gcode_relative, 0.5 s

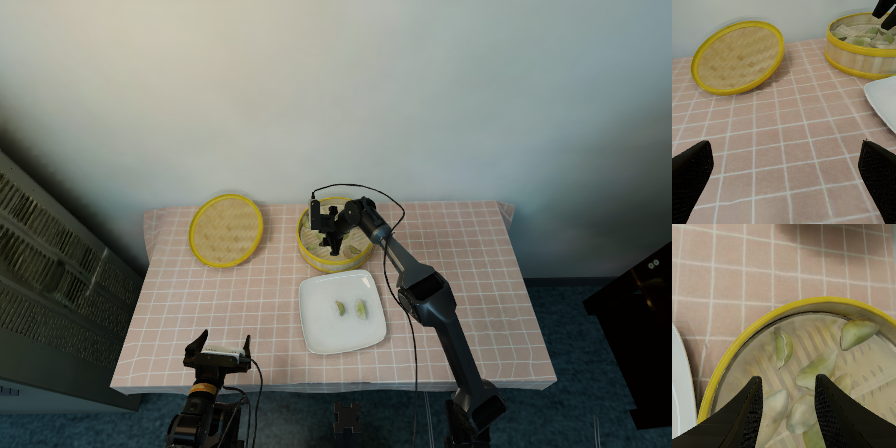R 470 47 115, 20 47 -86, 97 2 23, 34. L 171 283 139, 92 -5 -38, -10 -99 -11, 99. Camera -90 0 1005, 57 1 -82, -2 -100 -2

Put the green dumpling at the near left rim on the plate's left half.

T1 G91 G1 X6.7 Y11.8 Z-37.6 A-2.3 B1.8 C-2.8 S35.4
